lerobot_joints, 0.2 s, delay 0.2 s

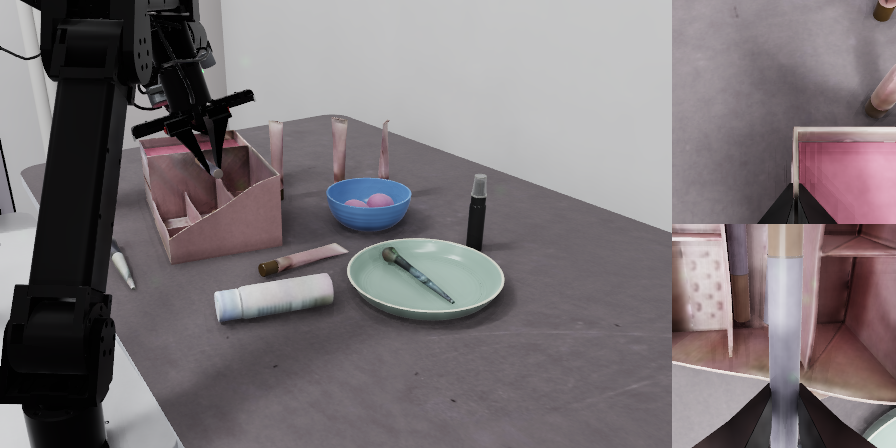R joints 54 127 123 -88 16 -25, 285 7 129, 19 -18 -97, 96 -16 21, 13. L joints -12 86 54 -18 1 0, 383 223 111, 63 -13 -77, -21 -98 0, 2. Camera -55 -793 415, 52 75 -40, 82 -57 0
{"right_j1.pos": 54.5, "right_j2.pos": 126.9, "right_j3.pos": 123.5, "right_j4.pos": -88.2, "right_j5.pos": 16.0, "right_j6.pos": -25.1, "right_grip.pos": 14, "left_j1.pos": -12.4, "left_j2.pos": 85.5, "left_j3.pos": 53.5, "left_j4.pos": -18.1, "left_j5.pos": 0.5, "left_j6.pos": 0.3, "left_grip.pos": 2}

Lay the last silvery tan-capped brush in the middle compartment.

{"right_j1.pos": 54.6, "right_j2.pos": 129.7, "right_j3.pos": 120.9, "right_j4.pos": -82.5, "right_j5.pos": 16.1, "right_j6.pos": -25.1, "right_grip.pos": 0, "left_j1.pos": -12.4, "left_j2.pos": 85.5, "left_j3.pos": 53.5, "left_j4.pos": -18.1, "left_j5.pos": 0.5, "left_j6.pos": 0.3, "left_grip.pos": 0}
